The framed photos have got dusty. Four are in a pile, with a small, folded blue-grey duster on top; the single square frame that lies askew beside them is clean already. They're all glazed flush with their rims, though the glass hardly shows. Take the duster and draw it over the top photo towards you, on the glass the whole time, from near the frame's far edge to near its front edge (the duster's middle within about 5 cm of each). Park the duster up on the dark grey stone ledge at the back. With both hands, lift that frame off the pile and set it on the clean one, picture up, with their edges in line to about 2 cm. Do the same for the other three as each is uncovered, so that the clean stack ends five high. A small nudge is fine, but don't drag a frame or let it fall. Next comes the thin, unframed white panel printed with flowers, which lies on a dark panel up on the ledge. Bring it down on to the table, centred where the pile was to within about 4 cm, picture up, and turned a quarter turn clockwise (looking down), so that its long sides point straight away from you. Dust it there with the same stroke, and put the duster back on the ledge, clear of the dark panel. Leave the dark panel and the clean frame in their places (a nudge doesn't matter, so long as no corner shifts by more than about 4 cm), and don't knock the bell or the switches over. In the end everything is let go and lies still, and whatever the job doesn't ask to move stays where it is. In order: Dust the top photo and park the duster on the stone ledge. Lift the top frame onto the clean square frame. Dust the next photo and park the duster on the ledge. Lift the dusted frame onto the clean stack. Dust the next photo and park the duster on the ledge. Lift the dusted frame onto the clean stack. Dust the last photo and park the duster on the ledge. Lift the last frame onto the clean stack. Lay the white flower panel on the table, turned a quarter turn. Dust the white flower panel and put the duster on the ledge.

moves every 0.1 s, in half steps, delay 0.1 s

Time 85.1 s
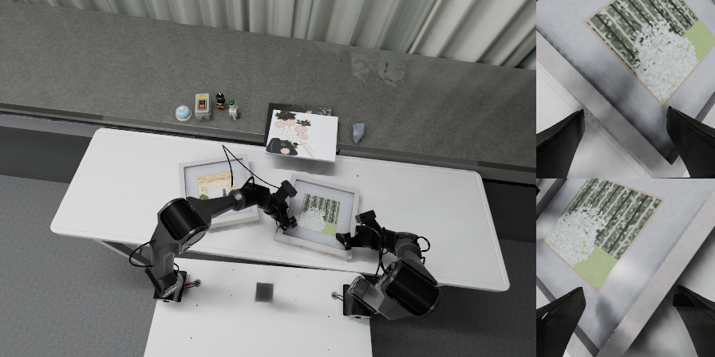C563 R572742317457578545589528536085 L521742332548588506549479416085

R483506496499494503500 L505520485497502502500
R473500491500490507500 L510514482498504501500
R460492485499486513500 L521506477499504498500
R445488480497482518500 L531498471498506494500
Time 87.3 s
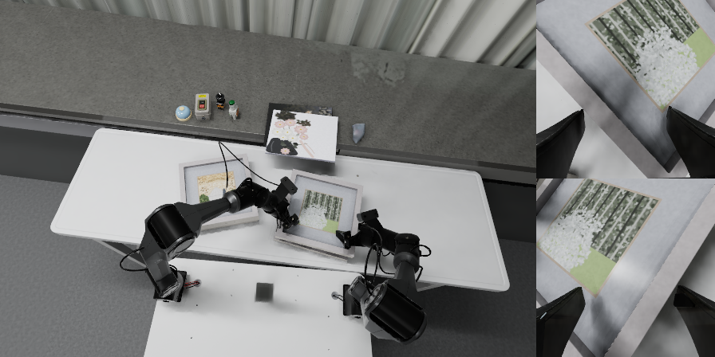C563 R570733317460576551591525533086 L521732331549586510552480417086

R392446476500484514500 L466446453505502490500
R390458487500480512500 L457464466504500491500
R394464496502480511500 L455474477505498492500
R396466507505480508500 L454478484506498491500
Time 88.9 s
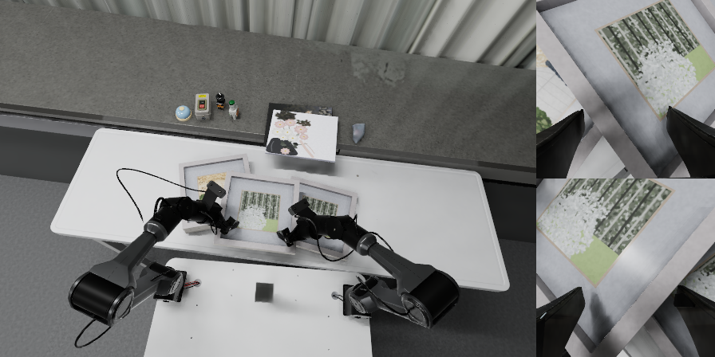C563 R519728318449581530578528556086 L468724325544586524573481435086

R388414589537486517500 L450510499485492491500
R388412589538486519500 L453510501485492491500
R392408592536486520500 L459510507484492489500
R394406591536484520500 L467512511483492487500
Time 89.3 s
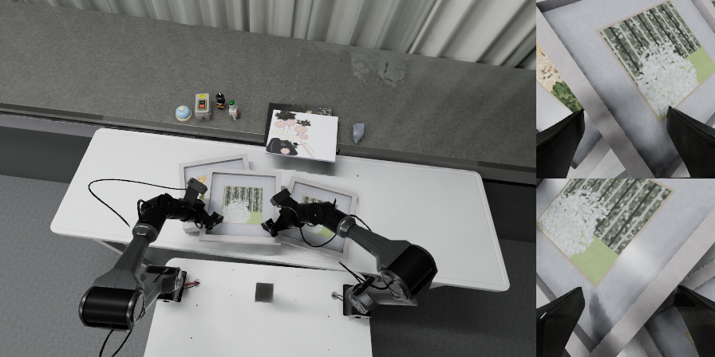C563 R506728326447580526573528563086 L455724329541586530580482443086

R418408573533490519500 L491514501483498487500
R420404572533490519500 L494512506483500485500
R413398576534488521500 L494510513485498484500
R424398567534490521500 L505508508485502484500
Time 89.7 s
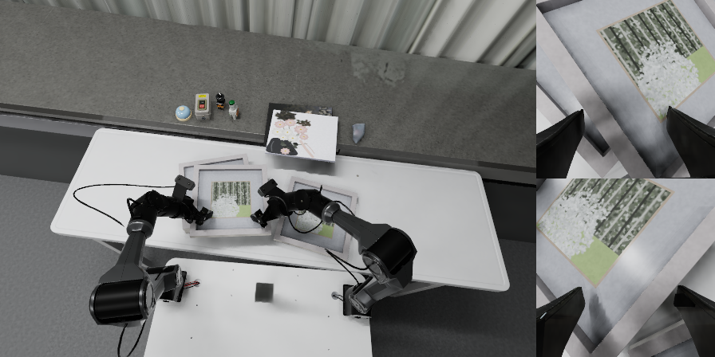C563 R497728334444580522568528568086 L446725333538587533584482449086

R421392569536490523500 L506508513485500484500
R413386572534488524500 L502508518484498482500
R422386561533492522500 L511508510484500482500
R422386556534492524500 L513512509486502481500
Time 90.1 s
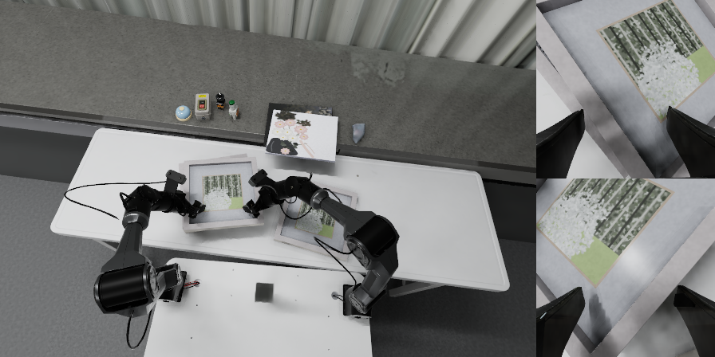C563 R490728342443580519563528572086 L440725338535587535587483455086

R420384553533490522500 L513518509486502481500
R426396544534492521500 L520530502486504478500
R439406531533494519500 L531538492486508478500
R450412518532496520500 L541540483486510481500
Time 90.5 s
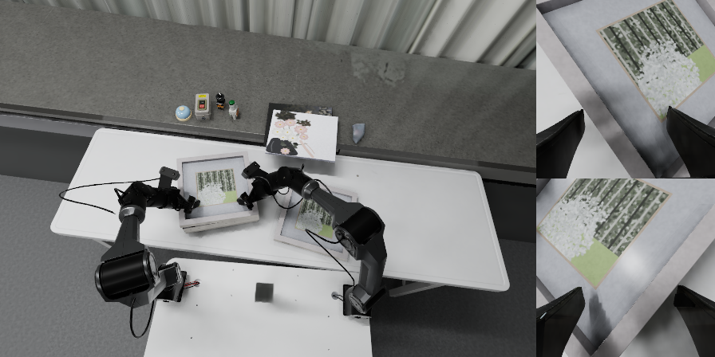C563 R485730348442580517561529574086 L435727342534587536589482458086

R452414514533496522500 L544540479484510482500
R454418513528498522500 L545534474481510481500
R456424509522500519500 L549528469477512482500
R462430507517500515500 L548524467474512481500
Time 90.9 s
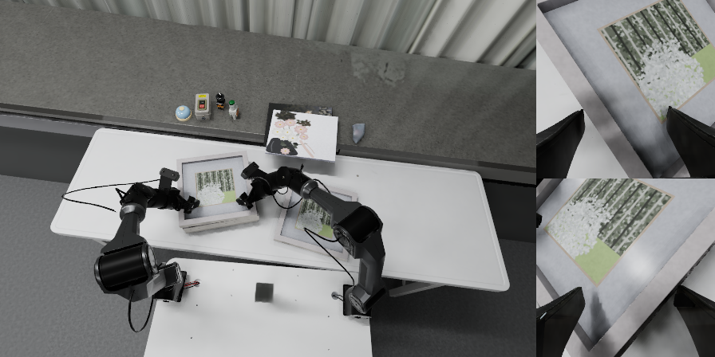C563 R484731349440578517559528576086 L434730343533587537590483459086

R468436509515500512500 L544522465471512480500
R484438524517504508500 L530518469475510487500
R498438539520508506500 L516518473479506492500
R511428540523508507500 L505506473481504493500
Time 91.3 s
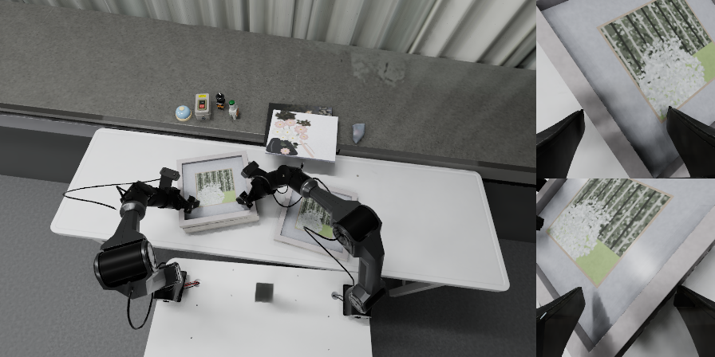C563 R484731349440579516559529575086 L434731343533588535590482460086

R522414543525508506500 L495496473483504492500
R521400541526506507500 L494488475483502492500
R516392540527506509500 L496484479485502491500
R505396535528506511500 L495464482494496487500
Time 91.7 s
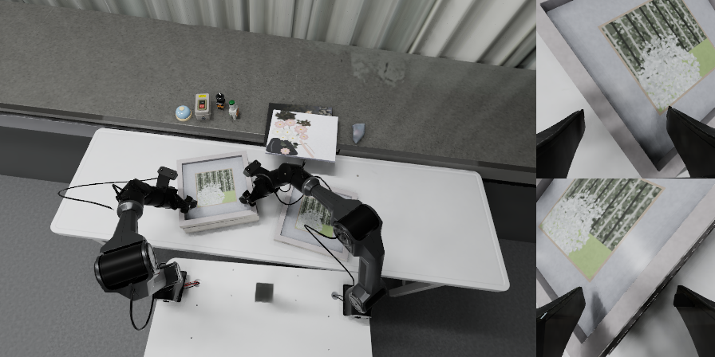C563 R487731350443581514560529575086 L433729342534588532589482458085

R499404532528508511500 L491446482505490482500
R496412531528508511500 L492444484508488483500
R494414532526506512500 L501460487505492482500
R494414532527506513500 L508474490503494482500
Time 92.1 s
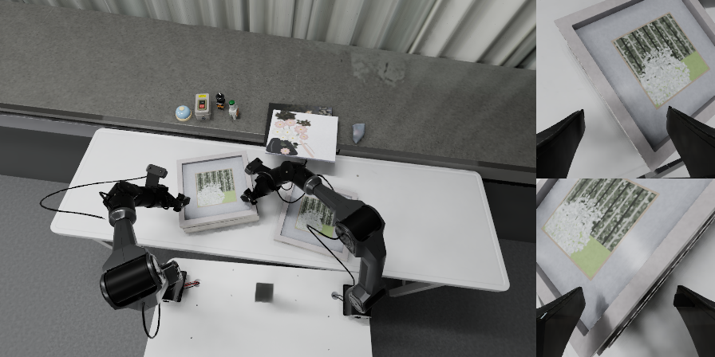C563 R488729350443581515560529574086 L428718341533585541591484461085

R493414530527506513500 L512492493497496483500
R495426529525506510500 L513502494493498485500
R496448524519504507500 L516508495490500485500
R497474514510504505500 L516510495490500485500
